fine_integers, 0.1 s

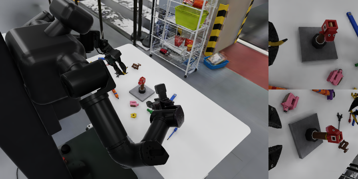R 419 -123 69, 28 78 -57, 96 -28 8, 35. L 401 146 121, 38 -30 -87, -92 -9 -38, 7. Camera -163 -689 924, 45 57 -69, 79 -61 1
41921,-12340,6922,-18993,-14808,-10700,3463,40113,14639,12063,-21409,20856,-7730,744

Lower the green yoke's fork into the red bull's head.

41782,-19093,6548,-18421,-17993,-7818,3444,40086,14637,12082,-21432,20835,-7719,0
